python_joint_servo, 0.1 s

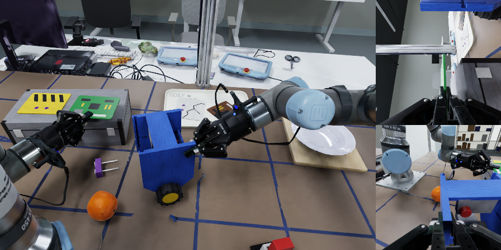R joints 96 -75 114 -103 -31 -119, 406 35 179, -31 83 -46, 94 35 -1, 13. L joints -46 -101 -138 -120 -18 270, 535 353 161, 89 -45 -1, -1 1 -100, 5. Camera -30 24 642, 76 3 -65, 7 -100 4
right.servo_j([1.677, -1.316, 1.984, -1.805, -0.537, -2.081])
right.gripper.move(0.013)
left.servo_j([-0.799, -1.758, -2.406, -2.089, -0.315, 4.704])
left.gripper.move(0.005)

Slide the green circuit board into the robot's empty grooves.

right.gripper.move(0.000)
left.servo_j([-0.731, -1.831, -2.274, -2.163, 0.056, 4.713])
left.gripper.move(0.000)
